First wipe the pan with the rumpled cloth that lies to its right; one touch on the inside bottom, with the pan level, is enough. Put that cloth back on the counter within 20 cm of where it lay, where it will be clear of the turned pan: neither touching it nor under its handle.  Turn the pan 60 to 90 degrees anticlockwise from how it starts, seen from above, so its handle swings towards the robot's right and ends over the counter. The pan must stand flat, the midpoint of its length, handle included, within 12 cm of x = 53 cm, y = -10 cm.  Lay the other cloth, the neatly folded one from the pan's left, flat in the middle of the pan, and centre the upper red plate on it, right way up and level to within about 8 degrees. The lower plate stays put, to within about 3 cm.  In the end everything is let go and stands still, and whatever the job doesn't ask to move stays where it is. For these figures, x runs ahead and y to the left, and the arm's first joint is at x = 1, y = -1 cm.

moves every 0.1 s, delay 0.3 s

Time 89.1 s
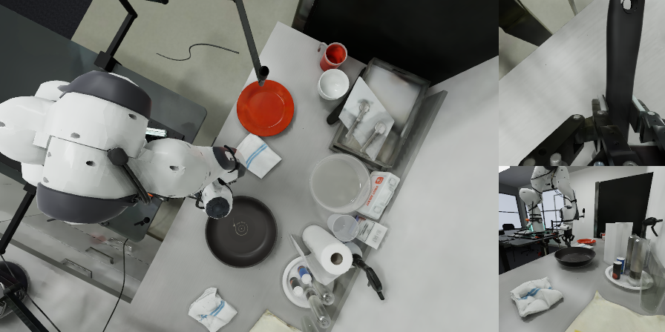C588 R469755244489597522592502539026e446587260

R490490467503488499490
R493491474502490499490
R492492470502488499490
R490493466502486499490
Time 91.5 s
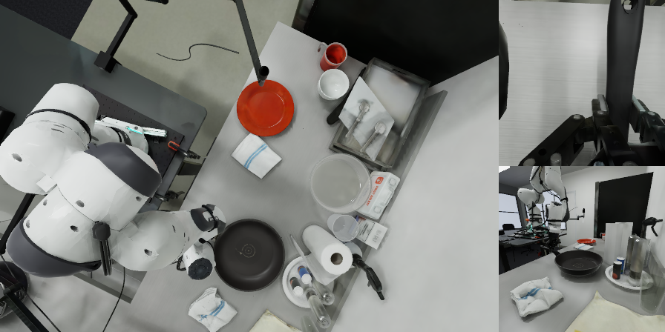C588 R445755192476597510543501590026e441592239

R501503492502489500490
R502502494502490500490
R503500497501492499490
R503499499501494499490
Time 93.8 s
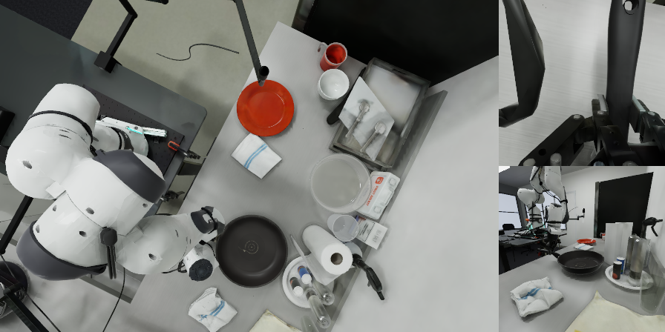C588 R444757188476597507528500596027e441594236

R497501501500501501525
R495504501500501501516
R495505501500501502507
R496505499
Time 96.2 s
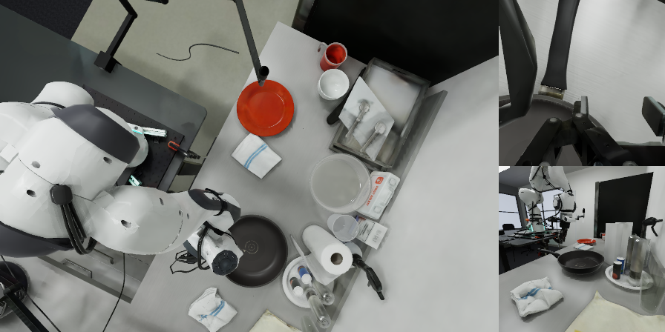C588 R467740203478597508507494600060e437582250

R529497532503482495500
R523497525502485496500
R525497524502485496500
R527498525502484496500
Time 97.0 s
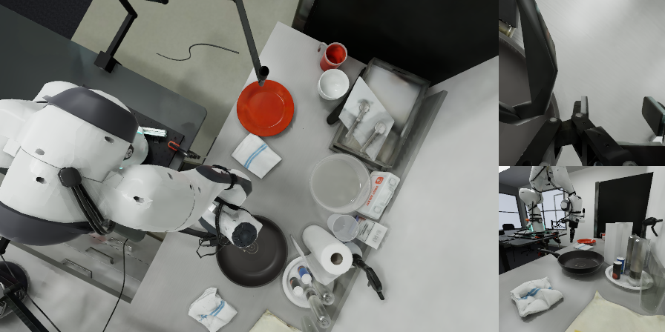C588 R482741220481598509484488598060e439582254

R532505528502482496500
R526505521501485497500
R527505522501485497500
R529505524502484497500
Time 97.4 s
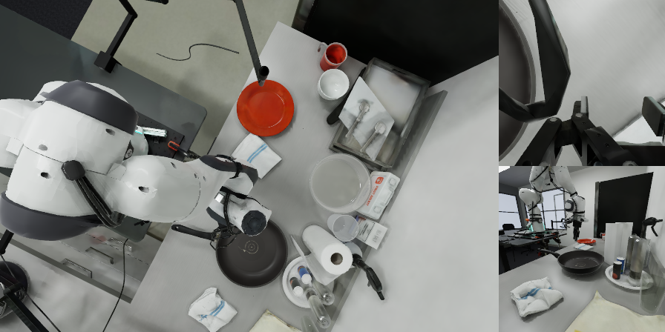C588 R491740230483598510470485594060e441583256

R533505527502482496500
R527505522502485497500
R527505523502485497500
R528505524502484497500
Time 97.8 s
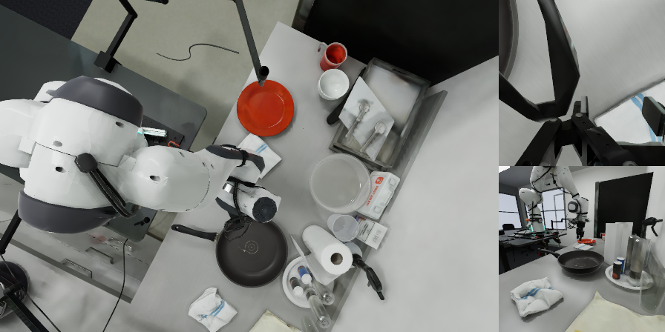C588 R498742238484598510460484590060e443585258

R531505527503483497500
R527504522502485497500
R524504520502486498500
R520503516502487499500
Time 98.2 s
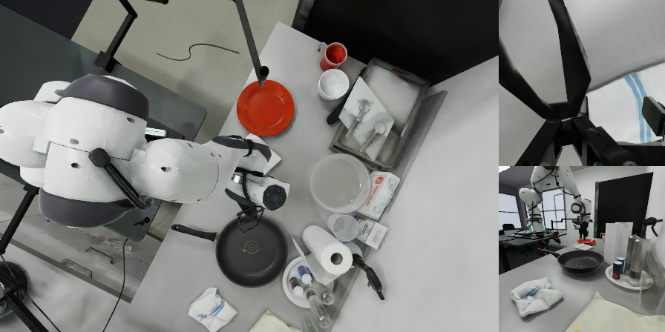C588 R507743246486598511448484584060e446587259

R518503514502488499500
R516502512501489499500
R513502510501490499500
R511501508501491499500
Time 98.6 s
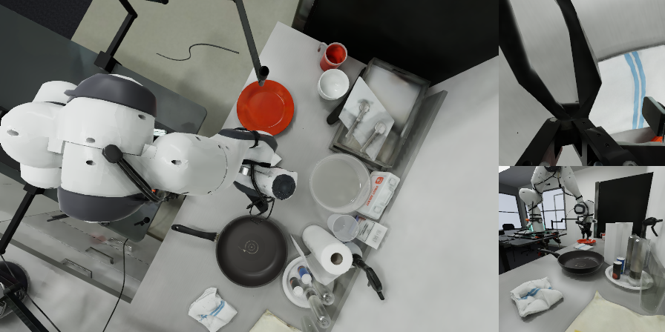C588 R514744254488599512439483577060e449590261

R509501507501492499500
R508500506501493500500
R508500506500493500500
R508500506500493500500
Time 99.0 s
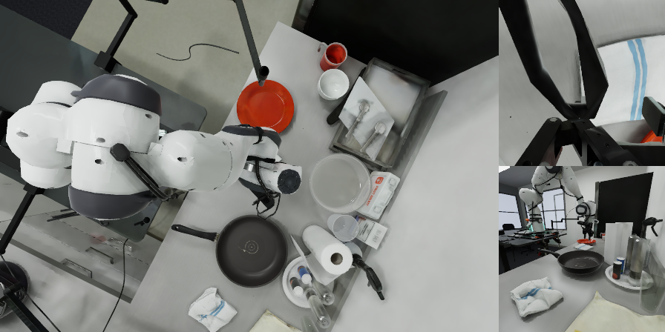C588 R518745257488599512435483574060e450592261

R507500504500493499500
R504500502500494500500
R502500500500495500500
R501499499500495500500
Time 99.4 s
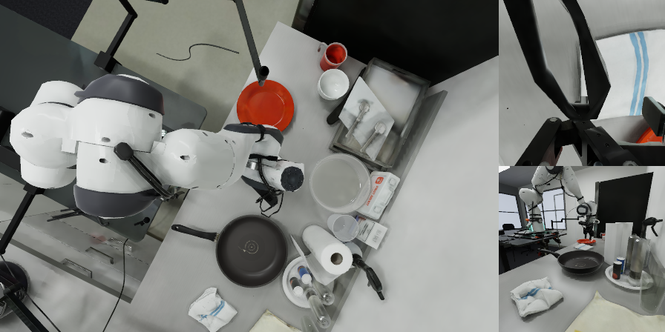C588 R520745259488599512433483572060e451593261

R501499499500496500500
R501499499500496500500
R501499500500497500500
hold
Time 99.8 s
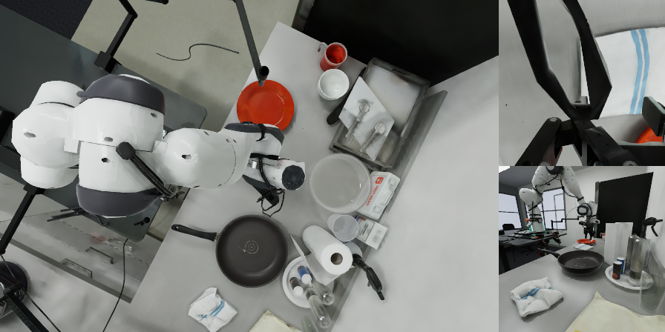C588 R520745259488599512431483571060e451593262

hold
hold
hold
hold
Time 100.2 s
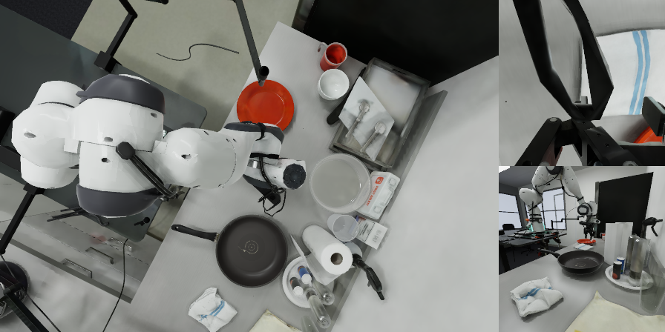C588 R521745259488599511429484569060e451593261

hold
hold
hold
hold
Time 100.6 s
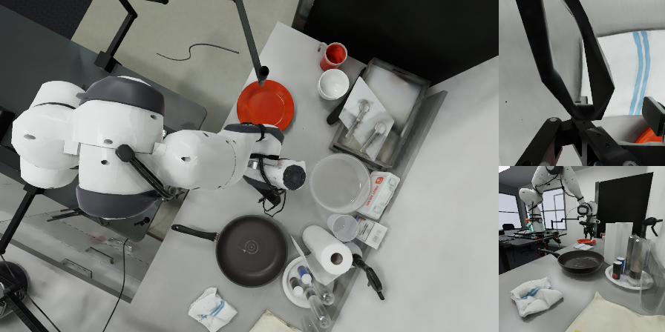C588 R520745259488599512429483569060e451594261

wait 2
R500515500
R501530501
R503541502
R505546502
R507544501
R508537501
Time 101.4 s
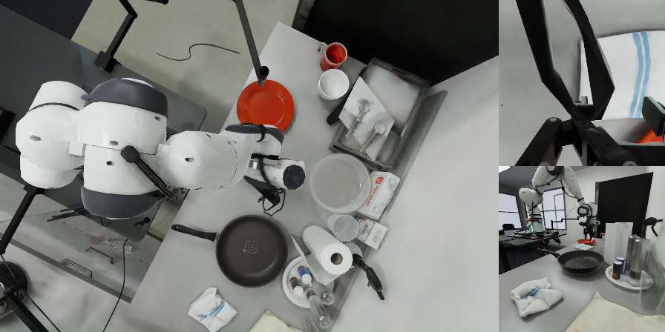C588 R520750259486598512429482569060e453597260

R508525500
R508519500
R507515499
R506514499
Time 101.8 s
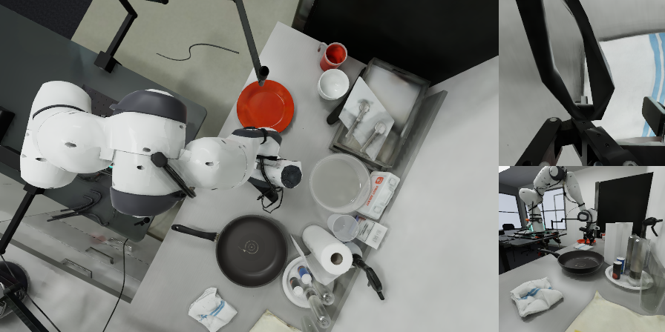C588 R519760260486598512430481569060e457604260

R505511499
R504511499
R504510499
R504511499
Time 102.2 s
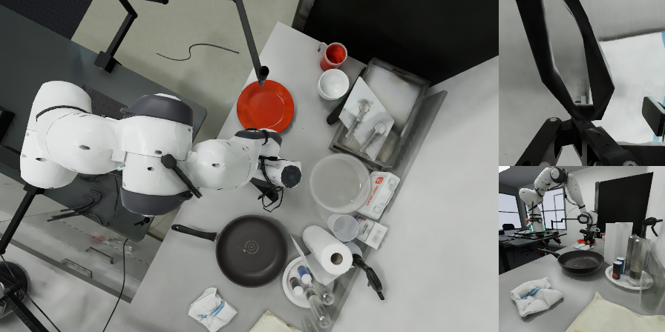C588 R520765260486598512430481569060e459608259

R504512499
R504511499
R504508499
R504505499
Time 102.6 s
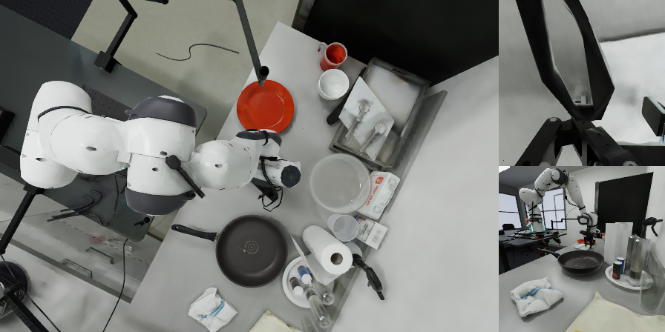C588 R520768260486598512430481569060e460611259

R504503499
R503502499
R502502499499500498460
R501501500500500499460
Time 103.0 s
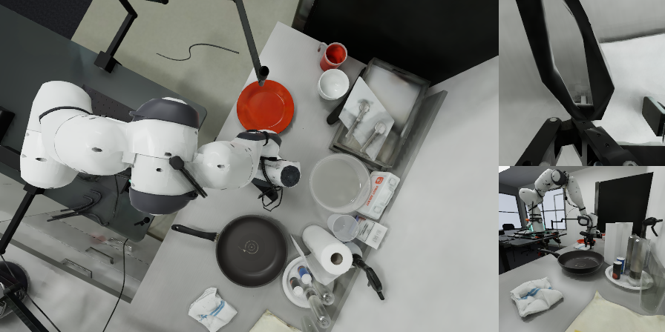C588 R521769260486598512430482569060e461612259

R500501500500500499460
R497503500500500500460
R494504501500500501462
R492504502500500501472
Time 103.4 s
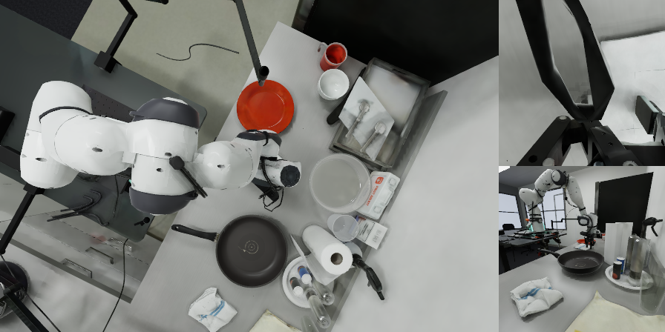C588 R523769260488599512429484569042e461612259

R492504501500500501482
R492504501500500501490
R493503501500500501490
R494503501500500501491
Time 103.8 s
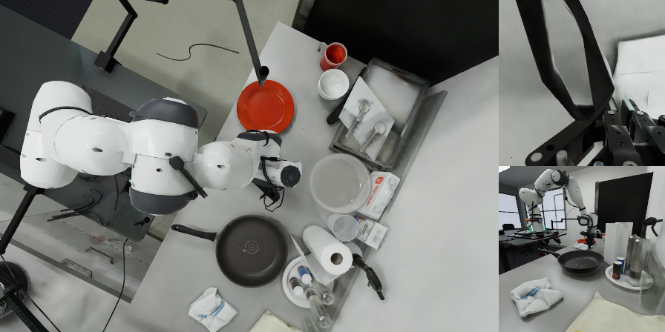C588 R523769260489599512429484569010e461612259

R494503501
R494503501
R494503501
R494503501
R494503501
R494503501
R494503501
R494503501
R494503501
R494503501
R494503501
R494503501
R494503501
R494503501
R494503501
R494503501
R494503501
R490479504
R487456507
R484433510
R485413511
R487424508
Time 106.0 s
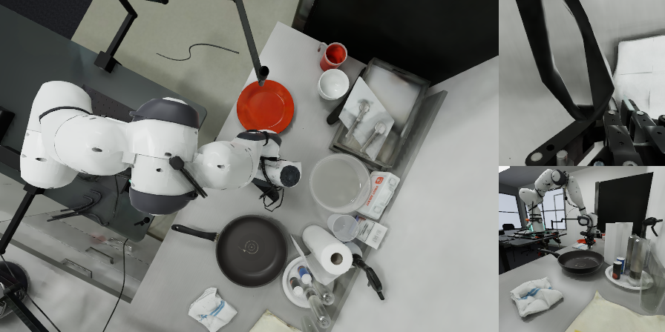C588 R522768260489599512429484569010e460611259

R484420507
R482419508
R481413509
R484430507
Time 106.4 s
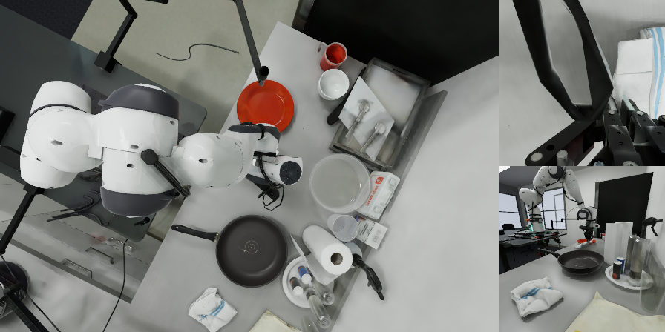C588 R521752263489599512428484567010e454598261

R483426508
R482423507
R481415506
R484431504
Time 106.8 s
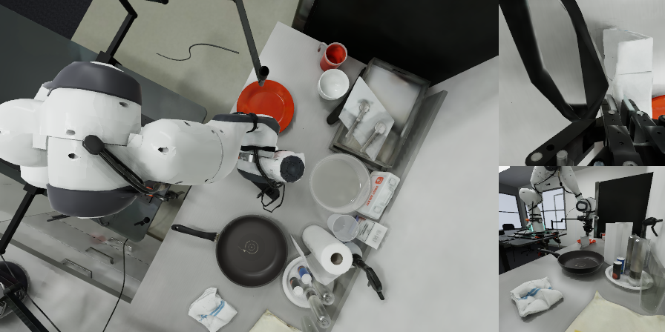C588 R518732265489599512428484567010e443583263

R483439485500508500491
R482448467500514500491
R483462454501517501491
R485473449502517500491
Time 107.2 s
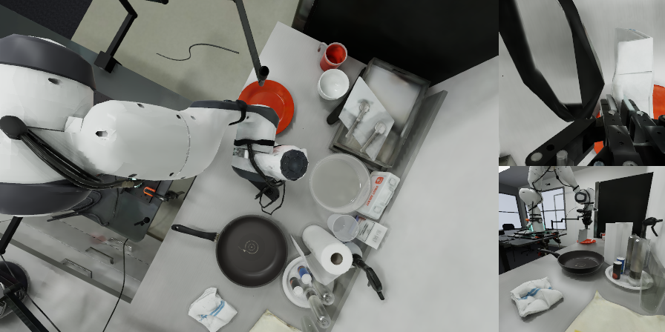C588 R515716266488599511428484567009e434575265

R488481452502516500491
R492486469502513500491
R494487472503512500491
R496487471503513499491
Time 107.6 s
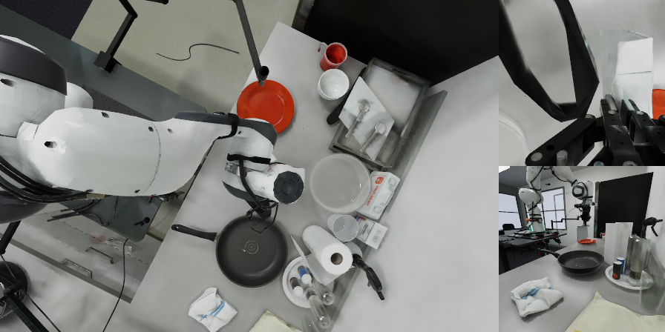C588 R511709251489599511437485576009e427571263

R496487464503514499491
R498487469502512499491
R500487467502512499491
R503487465503512499491
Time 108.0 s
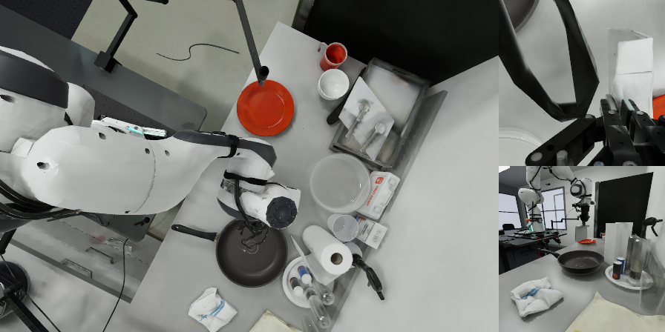C588 R508709238490599512447484583009e426571260

R504487460503514499491
R505488468503512499491
R506490466503512499491
R506490464503513499491
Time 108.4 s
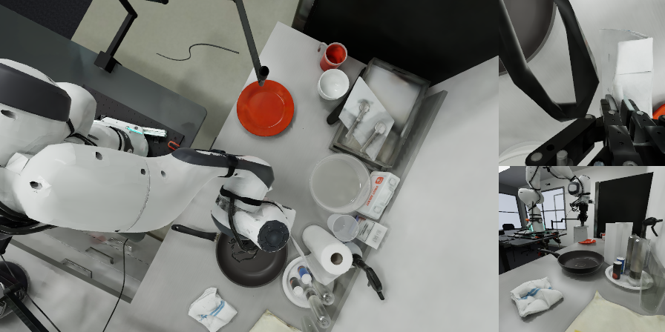C588 R505709228492599513454485588009e425571257

R506490459503514499491
R506490467503512499491
R506490465503512499491
R507490464503513499491
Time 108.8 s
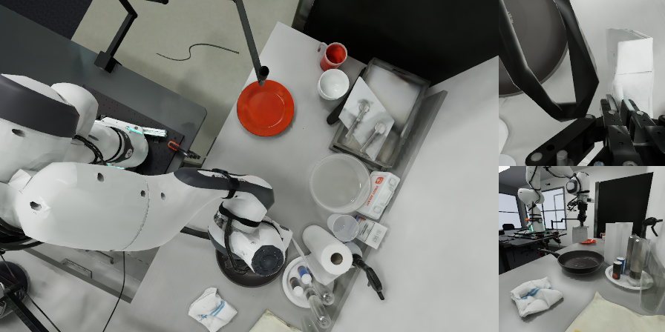C588 R504709217493599513463485592009e425572254

R507490459503514499491
R507490466503512499491
R507492465503513499491
R508495463503515499491
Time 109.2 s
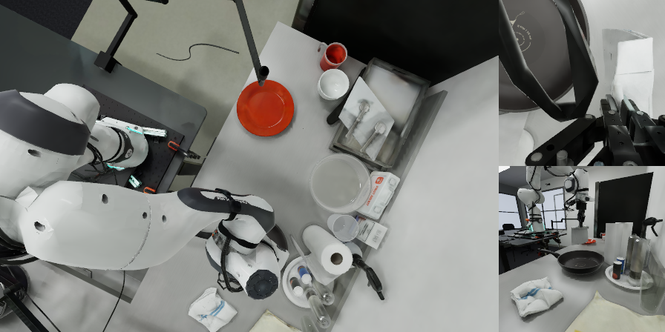C588 R502709205495599514473485595009e426574250

R508496458503516499491
R508495466503514499491
R509506471503511499491
R510516476503509498491
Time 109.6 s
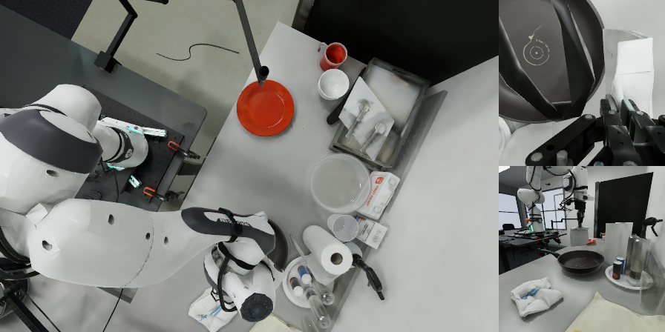C588 R501710193496599515483485597009e428577246

R511519480503507498491
R512527483502505498491
R514532487501504497491
R515530491501503497491
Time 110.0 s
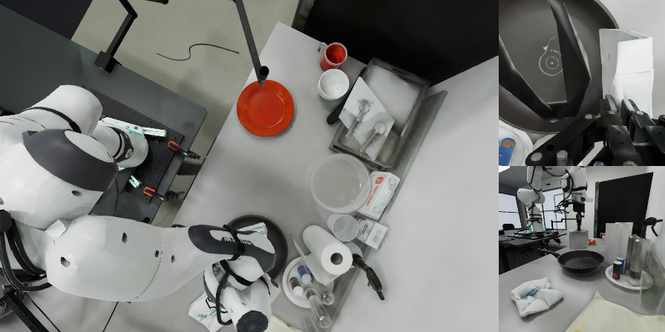C588 R499715185497599516492484598009e431581241

R516530486501502497491
R517529478501501496491
R518518478501501495491
R518515471501501495491
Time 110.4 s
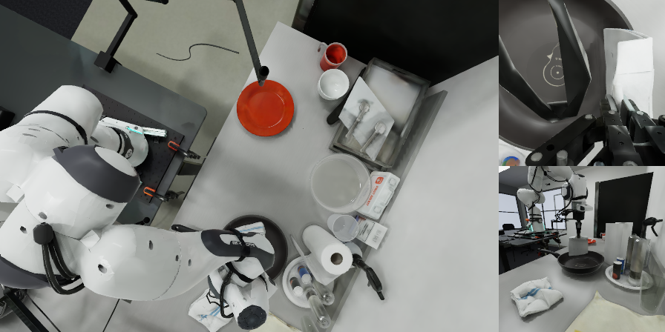C588 R498729182495599516495484599009e436589236

R518514466502501496491
R519516461502501496491
R519520459502501496491
R518523460503501496491
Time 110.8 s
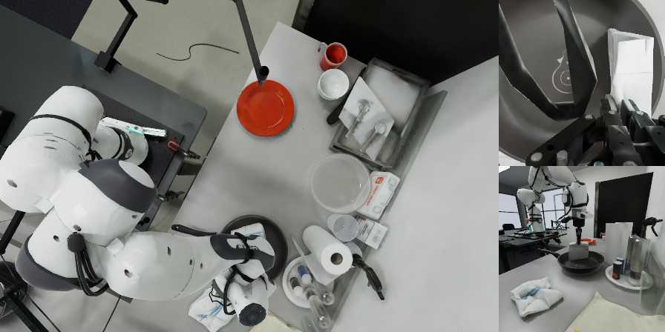C588 R499737175496599515495484599009e439597231

R518525462503501497491
R519527464503501497491
R519529466503501497491
R519518476502500497491
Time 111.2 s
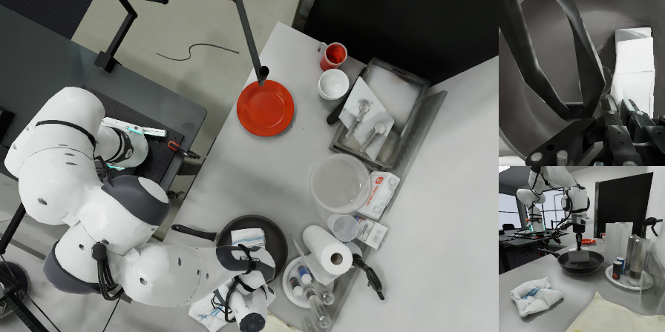C588 R499745165496599515495485599009e441606225

R518517478502500497491
R518514481502500497491
R518512482502500497491
R516507485502500497491
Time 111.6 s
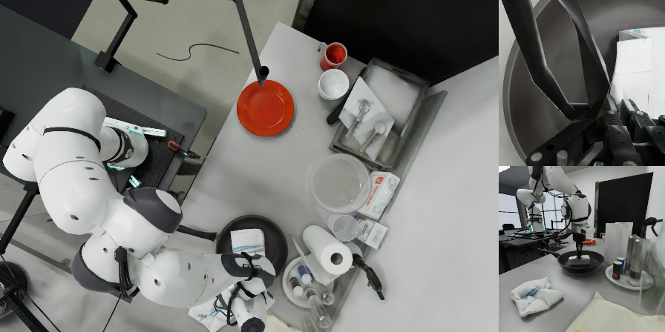C588 R500756156496599515496485599009e442620220

R515506487502500497491
R514505489502500497491
R514504491503500497491
R513502491503500497491
